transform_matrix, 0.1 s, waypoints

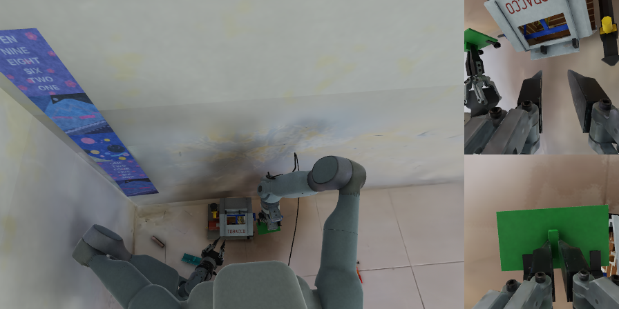R 325 -144 180, -26 -3 -97, -11 99 0, 8. L 260 73 272, 70 -40 -59, 49 87 0, 22. Camera 64 36 1572, 41 -3 -91, -8 -100 -1
right matrix: -0.959 -0.112 -0.259 0.325 -0.107 0.994 -0.031 -0.144 0.261 -0.002 -0.965 0.180; gripper: 0.008
left matrix: -0.519 0.491 0.700 0.260 0.288 0.871 -0.397 0.073 -0.805 -0.004 -0.594 0.272; gripper: 0.022

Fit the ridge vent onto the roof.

right matrix: -0.963 -0.084 -0.256 0.326 -0.080 0.996 -0.025 -0.131 0.258 -0.003 -0.966 0.185; gripper: 0.000
left matrix: -0.526 0.483 0.700 0.261 0.288 0.876 -0.388 0.074 -0.800 -0.002 -0.600 0.272; gripper: 0.021
